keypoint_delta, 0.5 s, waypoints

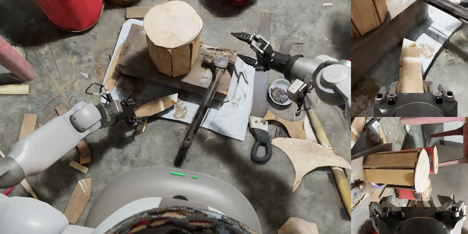R 173 887 430, -72 42 55, -33 -91 26, 95. L -111 1205 320, 54 78 30, 40 7 -91, 49. Camera 1265, 0 97 24, 100 0 0

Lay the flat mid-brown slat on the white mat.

R500500500502504499499496501 L552505549490496474546503400
